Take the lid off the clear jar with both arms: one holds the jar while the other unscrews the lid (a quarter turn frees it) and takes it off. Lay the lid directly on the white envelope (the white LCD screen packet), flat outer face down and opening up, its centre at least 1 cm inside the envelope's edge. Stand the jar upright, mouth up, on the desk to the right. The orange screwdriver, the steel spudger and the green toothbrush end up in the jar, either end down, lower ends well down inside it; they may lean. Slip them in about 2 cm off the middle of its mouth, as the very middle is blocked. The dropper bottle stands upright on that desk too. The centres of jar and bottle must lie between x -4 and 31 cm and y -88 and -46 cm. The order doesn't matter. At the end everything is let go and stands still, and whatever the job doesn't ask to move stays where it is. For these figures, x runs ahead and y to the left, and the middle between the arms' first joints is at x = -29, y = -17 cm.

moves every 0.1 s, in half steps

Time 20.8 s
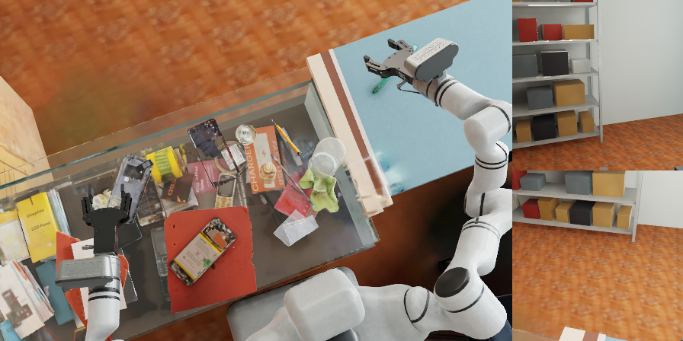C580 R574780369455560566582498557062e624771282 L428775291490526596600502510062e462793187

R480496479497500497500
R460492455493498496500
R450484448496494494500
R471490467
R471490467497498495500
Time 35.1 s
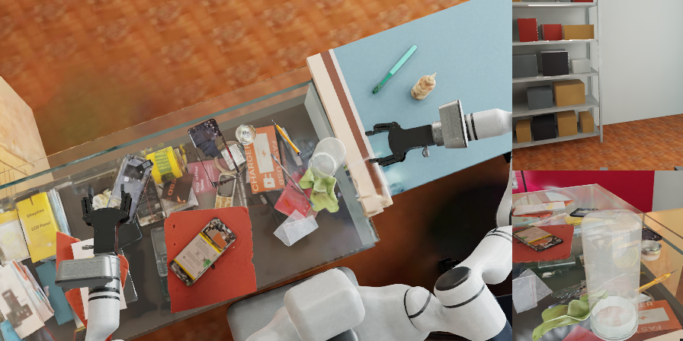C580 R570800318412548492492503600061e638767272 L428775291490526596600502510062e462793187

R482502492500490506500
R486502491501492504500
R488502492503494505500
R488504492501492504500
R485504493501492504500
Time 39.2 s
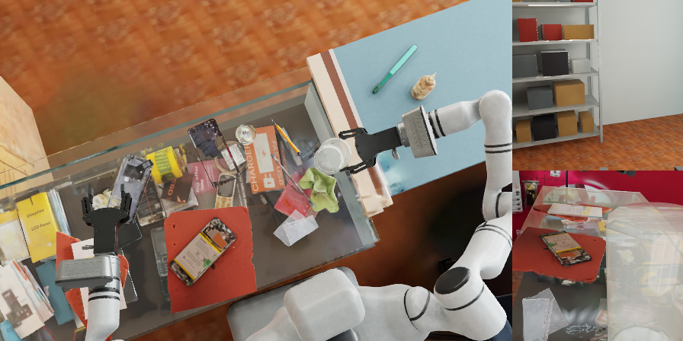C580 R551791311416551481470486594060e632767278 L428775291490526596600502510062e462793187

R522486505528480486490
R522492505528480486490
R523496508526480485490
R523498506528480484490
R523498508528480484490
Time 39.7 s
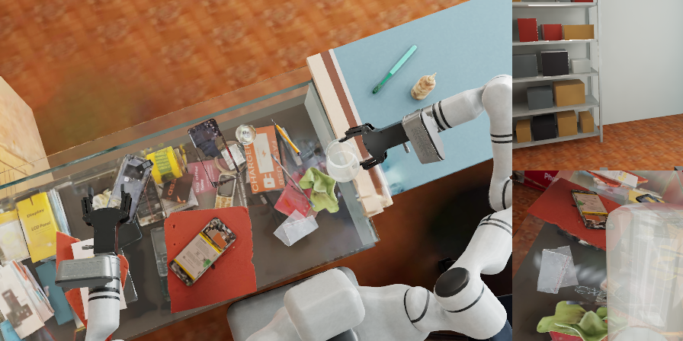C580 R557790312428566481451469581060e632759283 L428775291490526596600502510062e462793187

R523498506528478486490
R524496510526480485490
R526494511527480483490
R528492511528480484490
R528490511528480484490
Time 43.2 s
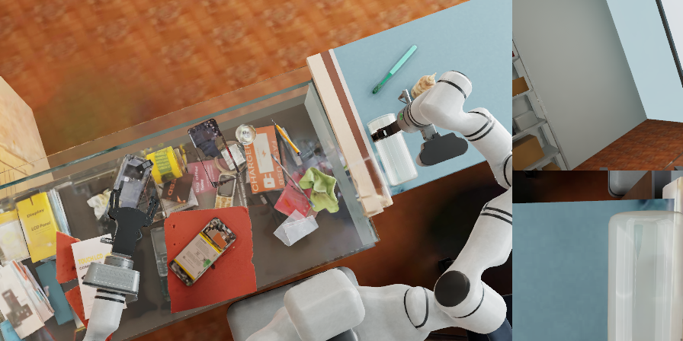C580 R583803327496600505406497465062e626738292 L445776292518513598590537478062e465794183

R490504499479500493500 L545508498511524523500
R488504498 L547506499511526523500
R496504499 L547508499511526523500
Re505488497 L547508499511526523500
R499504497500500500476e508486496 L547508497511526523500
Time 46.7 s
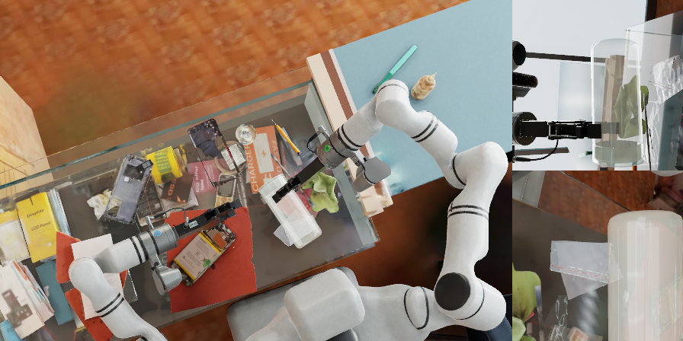C580 R520795290443572460440431460062e608754296 L495792283586528542476596484062e450786208

R488506492499500504490
R488506492499498504490
R488506492499498504490
R490506492497500503490
R493504496
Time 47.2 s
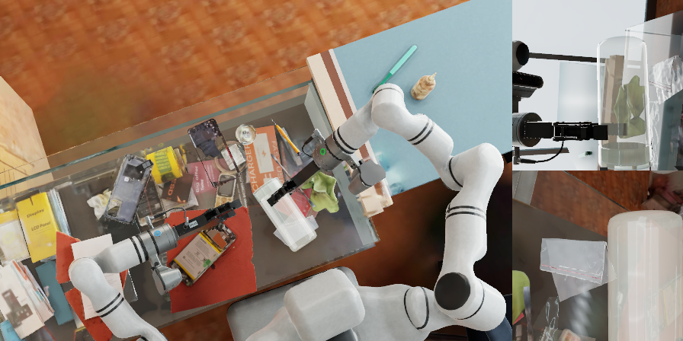C580 R518796288442570459443429460062e608756296 L495792283586529542476596484062e450786208

hold
hold
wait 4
L523510518
L544518538
L539510530
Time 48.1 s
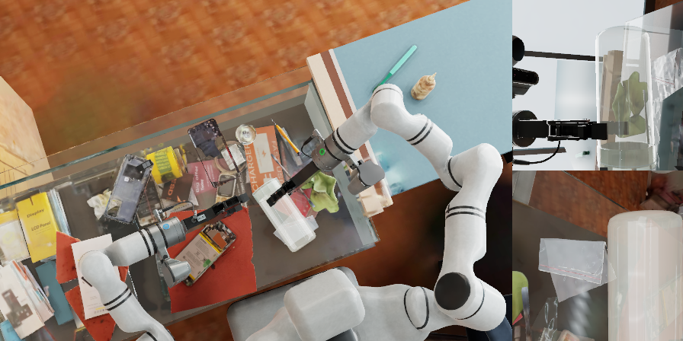C580 R517797288441570459443428460062e607756295 L500795287586529542476596483062e453787210

L534508524
L539514528
L539510523
L528504516
L520506511
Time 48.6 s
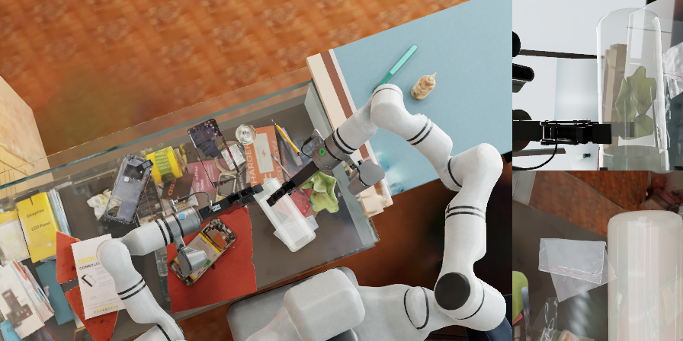C580 R518797288441570459443428460062e607756295 L507797292586529542476596484062e457789213

L516510509
L514514509
R499496497 L515518507
R499494497 L513520506
R495492496 L511520506
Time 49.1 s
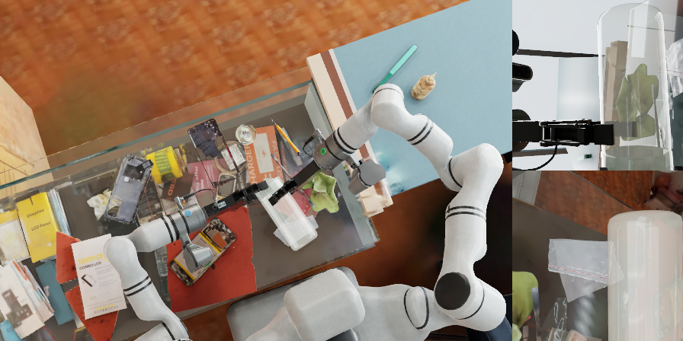C580 R519798289443571460441430460062e608756295 L510799294587527542477596485063e459790214

R494490494 L508516503497500503476
R492486493 L506514500497500503476e495498496
R490486492500498506490 L504512499497500501477
R488484492500498506490 L500510500497500501477
R488484492498498506490 L500510500497500501477
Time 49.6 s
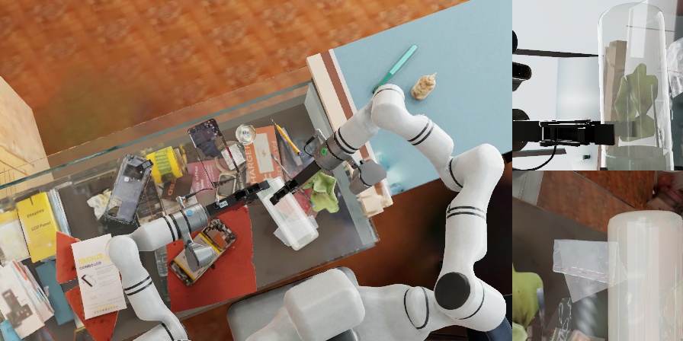C580 R519799289443572460440430460062e608756295 L511800295587528542477596484062e458790214

R488484492499498504490 L502510501497500503490
R488484492501498503490 L502510501494500504490
R488484492 L502510501494500506490
R488484492504496501490 L502510501496500507490
R486484491504496499490 L504508501496500507490
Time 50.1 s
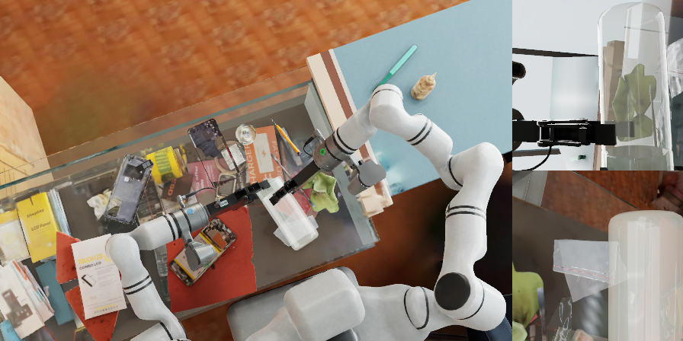C580 R519799289445574461438433459062e607755296 L511800295586531541474595482062e457789214

R486484491504496499490 L504508501495500509490
R487484489504498501490 L504506501495500509490
R487484489504498501490 L504506501495500509490
R486484491504496499490 L504506501495500509490
R486482491505496497490 L503504503493500508490
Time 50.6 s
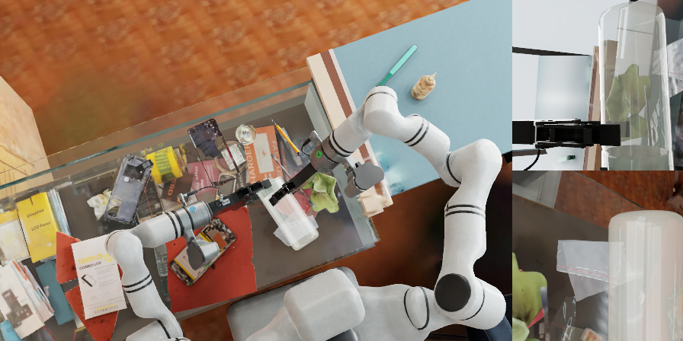C580 R520799289449578464435437457061e606752297 L511800295584537540469593478062e456788215

R484482491505498497490 L505502504492500510490
R484484491506496496490 L505502504494500513490
R485484489508496496490 L504498501494502513490
R483482488508498496490 L502494501492502512490
R484482491508496494490 L500492500492500512490
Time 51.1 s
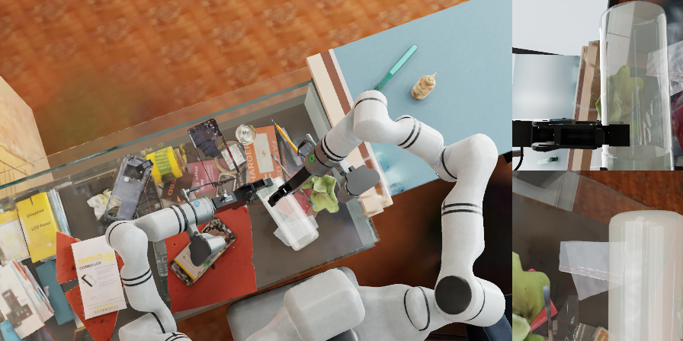C580 R519798289457585469429447453061e601747298 L511799295579549536460587470062e453783220

R484484491509496492490 L498490499493500515490
R486486491509498490490 L498490499493502515490
R487490494509496490490 L498490499493502515490
R489490494509496490490 L496490499491500514490
R491492495510498489490 L497490497491500514490
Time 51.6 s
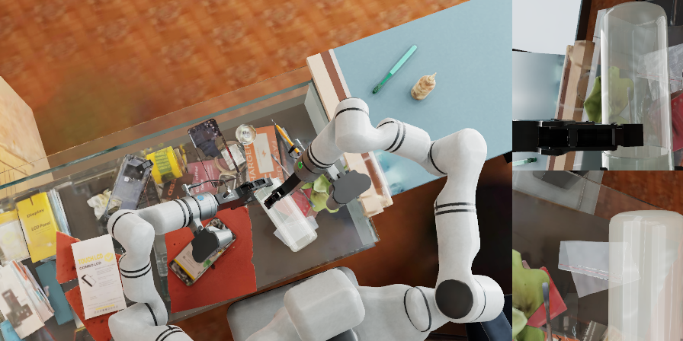C580 R518797288467591476425459448061e593740299 L510797294572562531449578463062e449776226

R492496497511498487490 L498492499493502515490
R494498498511500487490 L498492499493502515490
R496498499511500487490 L498492499491500514490
R498498499511498487490 L498492499492500512490
R499500502511500487490 L497494501492502512490
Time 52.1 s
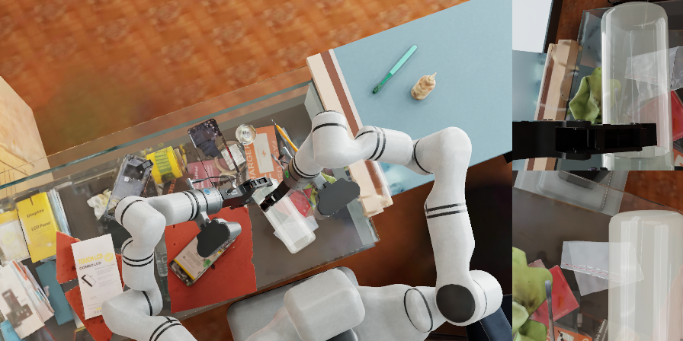C580 R516796287477596483422472445061e584734299 L509796293564573525440568457062e448769233

R499500502511500485490 L499496502491502514490
R501500503513500485490 L501494504491500514490
R501500503513500485490 L501494504493500515490
R503502505511500487490 L501496504494500513490
R501502504511500487490 L501496504492500512490
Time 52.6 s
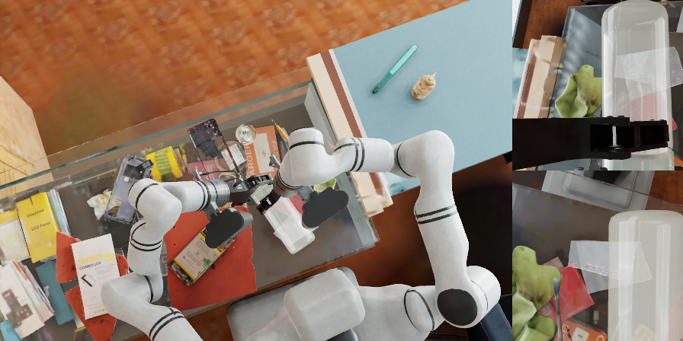C580 R516796286489599492419486442061e576729296 L508796294554582519432556452062e449761240

R504500501507500492490 L497496508496500507490
R506500500 L497496509
R509502499 L494498513
R511502497 L493496515e494486500
R509500499 L496496511e492486499
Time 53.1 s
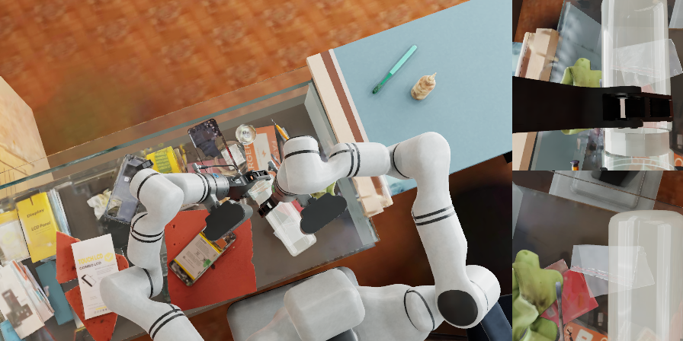C580 R517796285491599494420489442061e574729296 L507796296552583518431554452062e450757242

R508500501 L494496511
R509500499 L492500510
R509500497 L494500513
R507500498 L494500511
R506500502 L497500508
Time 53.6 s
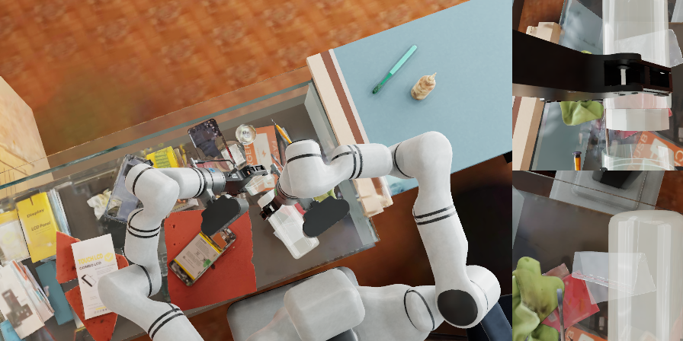C580 R518796284491599494419489442061e575729296 L505795299553583518431554452062e450756243

R503500503 L499500502
R503500505
R503500505
R503500505
R503500505
R503500505
R503500505
R501500503
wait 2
R517482518506500506490 L480498491499488491490
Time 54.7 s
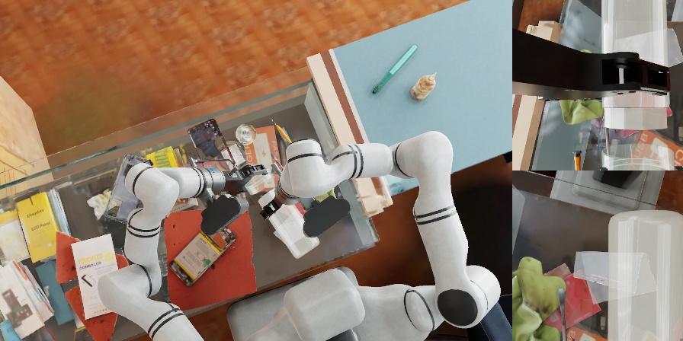C580 R519795284490599495419489442061e577729296 L505795299554582519433555451062e449756242

R534466537513500513490 L459498482497476484490
R529472533510502509490 L461502485497480489490
R534478532510500509490 L464504482497480489490
R544474538514498515490 L457500477497474482490
R537480533511500510490 L462504481497480489490
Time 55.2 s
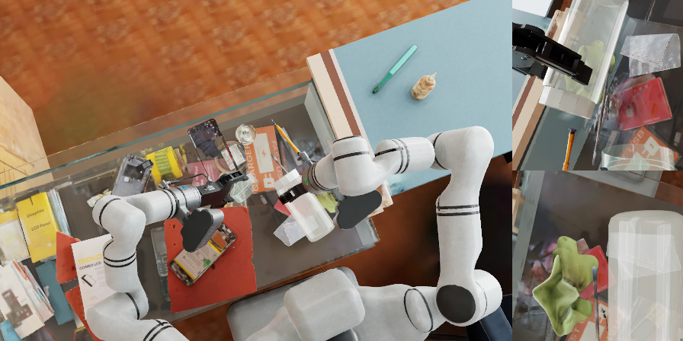C580 R528788293480598505421487440061e593727299 L495795294559576528452561437062e442764230

R539484534511500510490 L465504478497480489490
R546482538514498515490 L461498472497474484490
R541488530510502509490 L466502476497480489490
R540490532511502510490 L466502476497482489490
R546486538516498516490 L461498470497474482490
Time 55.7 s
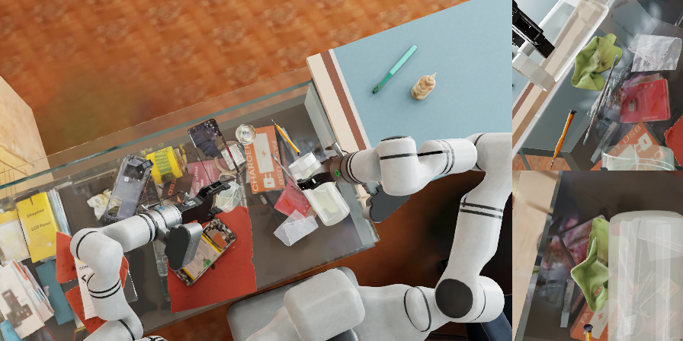C580 R537784301468593515424484437061e610728297 L486794288561569539473565429062e439770217

R544492533512502508490 L468502477497480489490
R544494533511502510490e564522479 L470500477496480486490
R546486540516498516490e583534466 L463492473496474482490
R542498531510502509490 L470500477497482489490
R542496531511502510490 L471498478498482487490
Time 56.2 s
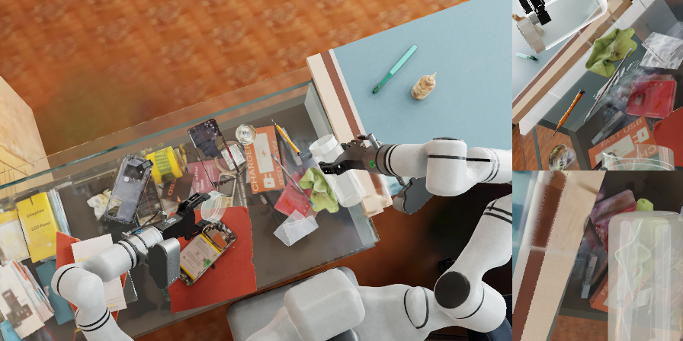C580 R547781310458587526426484434061e628734290 L478793282561562549495565424062e439775204

R548486541518498516490 L463490473498474480490
R539496530510502509490 L473498480498480487490
R540498526510502509490 L473498480496480486490
R543486535518498516490 L461488477496474480490
R555494537515502518490 L451490471497470476490
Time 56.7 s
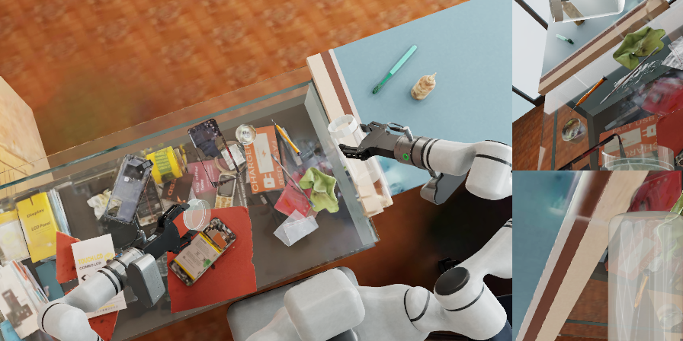C580 R558777319447576537430485430061e643744277 L469790276559554561522562424062e441778192

R554494535515502518490 L449492468497470476490
R551494532517504518490 L447494468497468476490
R549494529519504519490 L447496470497468476490
R547496522520504517490 L443498468496470475490
R546496520517506518490 L439500467496470475490
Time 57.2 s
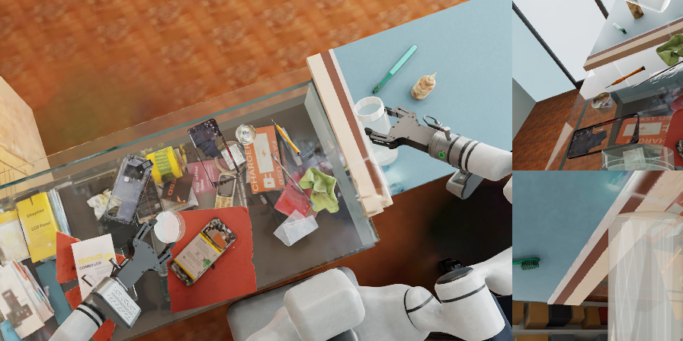C580 R571774327437559551432489428061e649761259 L455789269550544575554551434062e446780180

R546496515520506517490 L438504465497470478490
R542498512520508517490 L439508463497470478490
R523502506509506511490 L463506477497480484490
R522502503509506511490 L463508477497482484490
R532498504519506513490 L449510470497476482490
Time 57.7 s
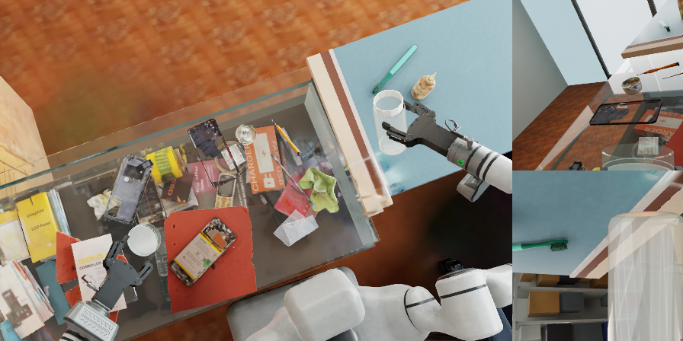C580 R580773330434543562429494429061e646774245 L442790261540539583575539446062e450781172

R527502502511506510490 L456510473498480487490
R523504501511508510490 L458514474499482485490
R527500501518508510490 L449518468498478480490
R523504499511506510490 L457516471497480484490
R522506499513506511490 L457520471496480486490
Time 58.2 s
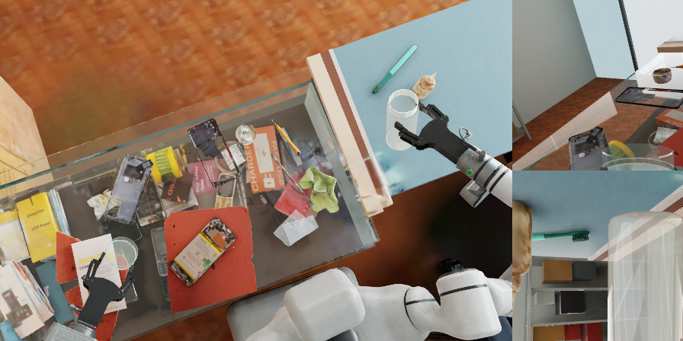C580 R586774330435530570426498432061e638784234 L430793254529536589588527460062e453780168

R526506498517508512490 L448526466496476482490
R522506497511508512490 L459522472497480484490
R520508496515508513490e442534472 L463526473497480484490
R522510497520508511490e434536470 L457530471498476480490
R514512496509506511490 L469524479499482485490
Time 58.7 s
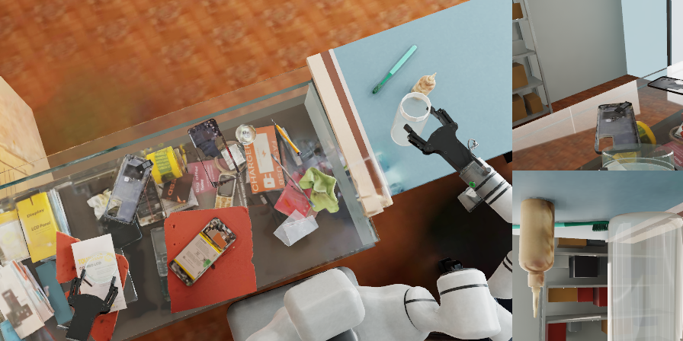C580 R592776329438514577422502437061e625792225 L419800247517535592597512477062e456780165

R511510497511506510490 L478522484498484487490
R512512496516506509490 L478526484499482485490
R509514497509506511490 L484524486500484487490
R505514497508504509490e482502479 L490522491499488491490
R504514499509502505490e490498478 L494520492500492494490
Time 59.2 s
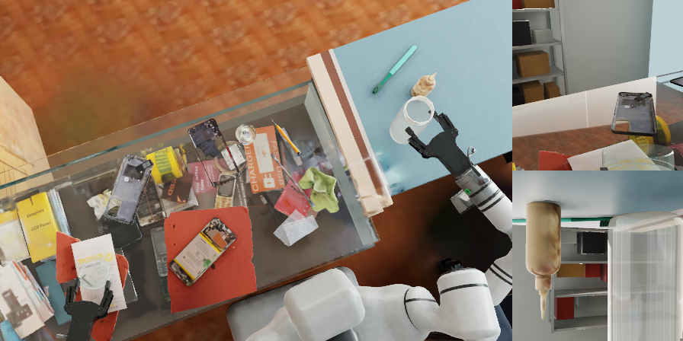C580 R594779329440502580420505440061e617795221 L415805244509534593599502489062e459782164

R508512501504502506490 L497516495499494496490
R504510499 L499514497
R498512499 L499514497
R498512499e505494485 L499514496
R498512499e511490480 L501516498
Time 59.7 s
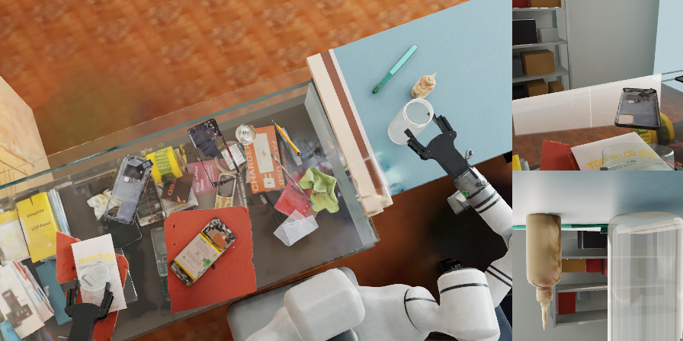C580 R594782328440499580420504440061e616795219 L414808243508534594600501492062e460782164

R504514499 L501520496
R502512501 L503520497
R500504500500500500514 L503516499499500497514
Re505496491 L503512499
Re505496491 L503510499
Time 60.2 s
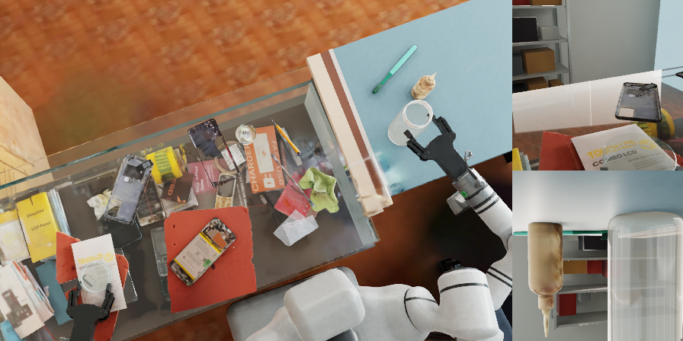C580 R595784328441500580420504441061e617794218 L414810242508534594600500492062e460783164

hold
hold
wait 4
R501506498 L499498489
R503512497499500497500 L499494478
R504514493496502499500 L495480465
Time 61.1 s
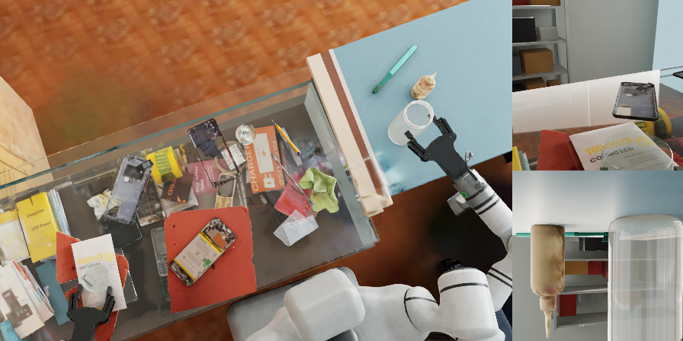C580 R595785328441500581419504441061e618793217 L415810240508534594600500491062e459782163

R505514491496500499500e515486480 L495472458
R509508484e521482475 L494458456
R522502478497502497500 L494448456
R523490470498500493500 L494438462
R520476460499496489500 L494436466
